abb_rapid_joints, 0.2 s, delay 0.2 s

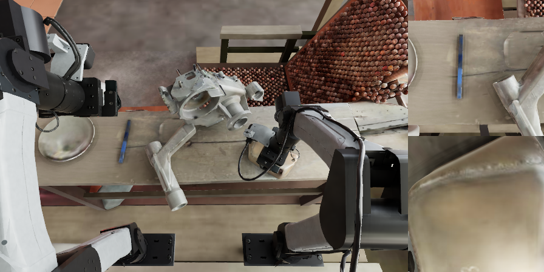R joints -1 91 52 -48 -4 -60, 263 -192 30, 4 8 -100, 86 -51 -1, 85. L joints 13 76 97 -84 5 10, 273 244 305, 47 1 -88, 2 -100 0, 98. Camera -7 6 696, 46 1 -89, 0 -100 -1
T_ROB_R: MoveAbsJ [-0.7,91.4,51.7,-48.1,-4.2,-60.5], vmax, fine, tool0;
T_ROB_R: g_MoveTo 84.7;
T_ROB_L: MoveAbsJ [12.5,76.3,97.5,-83.6,5.4,10.2], vmax, fine, tool0;
T_ROB_L: g_MoveTo 98.2;

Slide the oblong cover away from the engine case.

T_ROB_R: MoveAbsJ [-0.8,92.9,52.0,-47.2,-4.4,-61.1], vmax, fine, tool0;
T_ROB_R: g_MoveTo 66.0;
